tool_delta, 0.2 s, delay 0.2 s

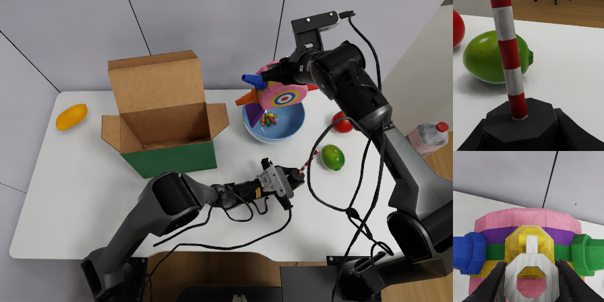R 127 507 429, -12 75 65, 98 -2 20, 31. L 179 798 266, 91 26 33, 36 -8 -93, 39. Camera 862, -3 91 41, 100 4 0

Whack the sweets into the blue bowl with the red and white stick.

R502500500500500500469 L501467516503517509461
